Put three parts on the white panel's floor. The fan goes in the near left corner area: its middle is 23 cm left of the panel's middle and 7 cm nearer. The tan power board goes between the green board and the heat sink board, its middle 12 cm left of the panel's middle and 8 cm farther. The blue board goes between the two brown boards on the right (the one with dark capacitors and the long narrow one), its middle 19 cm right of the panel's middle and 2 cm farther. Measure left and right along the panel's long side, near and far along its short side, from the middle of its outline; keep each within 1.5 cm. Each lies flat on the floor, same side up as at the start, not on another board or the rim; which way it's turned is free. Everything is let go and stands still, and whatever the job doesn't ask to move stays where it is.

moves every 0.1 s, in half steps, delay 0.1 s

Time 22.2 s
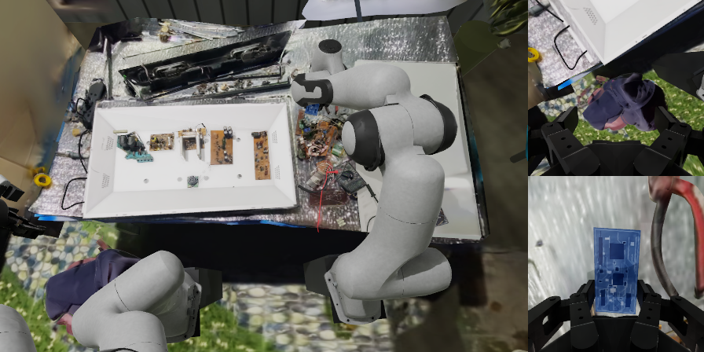C571 R549761416500600499597500476048e566631320 L351685287497600504586505450085e442608205

R506506497500500500460
R504506497500500500460
R503500495500500500460
R503494495
R503480495
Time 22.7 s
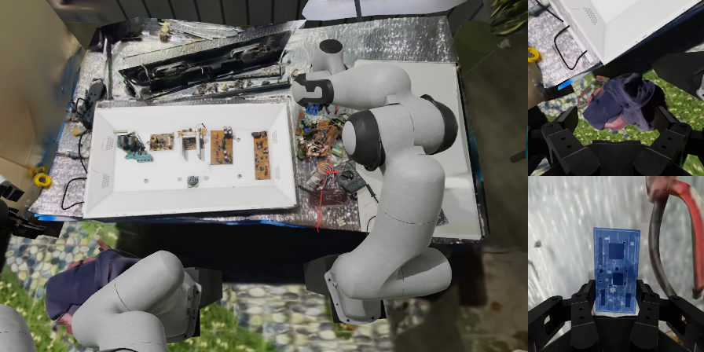C571 R550761416500600500597500476045e566631320 L351685287497600504586505450085e442608205

R500466500
R498444500
R498436498
R497440496
R497448496
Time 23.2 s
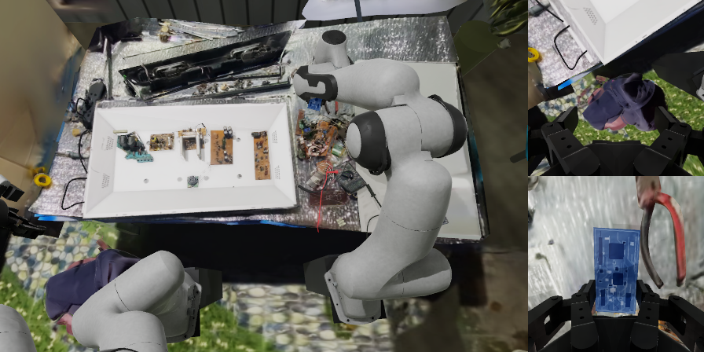C571 R550752416500600500597500476045e567626317 L351685287497600504586505450085e442608205

R497474496
R498492498
hold
hold
R496496501
